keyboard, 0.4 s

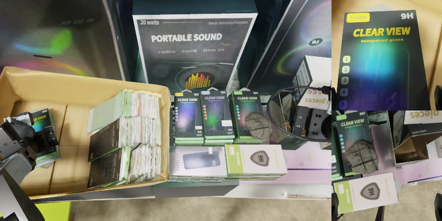R 367 539 244, 9 87 48, 98 0 -19, 98. L -442 762 302, -25 73 63, 93 1 36, 97. Camera 1537, 0 88 47, 100 0 0

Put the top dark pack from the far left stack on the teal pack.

L> d2 r7 s2
